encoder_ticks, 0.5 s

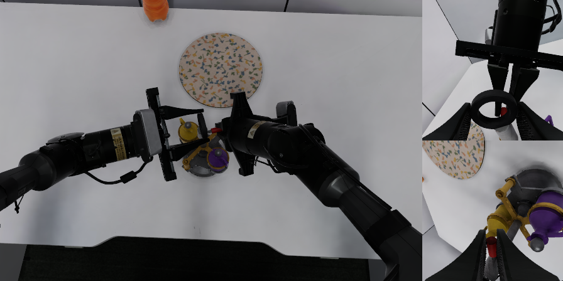R joints 33 101 -66 23 26 87, 360 -42 164, 40 45 -80, -85 -16 -51, 9. L joints -20 108 -50 63 -59 -8, 350 4 199, 32 -93 -18, -89 -23 -39, 45. Camera 104 -28 872, 31 1 -95, 4 -100 0
2419,3202,1300,2309,2342,3041,9,1825,3272,1479,2762,1373,1962,45

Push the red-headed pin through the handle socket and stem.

2419,3202,1300,2309,2342,3035,0,1800,3254,1523,2669,1388,2016,0
